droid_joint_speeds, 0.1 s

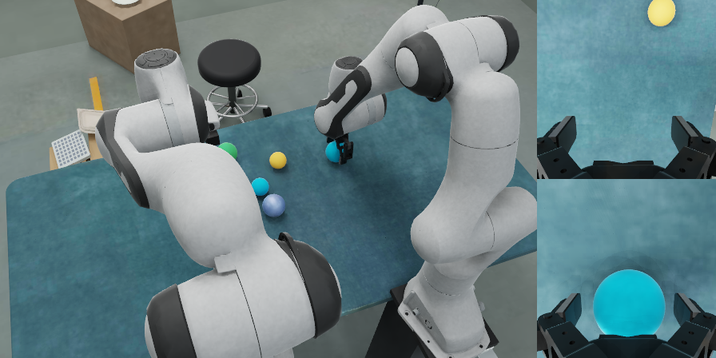R joints -1 22 4 -135 -3 157 51, 506 -221 33, 0 0 -100, -100 1 0, 85. L joints -1 -41 1 -154 -1 113 45, 327 245 309, 0 -2 -100, -100 0 0, 85. Camera -383 308 1180, 59 -21 -78, -34 -94 0

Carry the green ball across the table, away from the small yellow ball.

[0.02, -0.28, 0.03, 0.00, 0.03, -0.28, 0.03, 0.00, 0.00, 0.00, 0.00, 0.00, 0.00, 0.00, 0.00, 0.00]
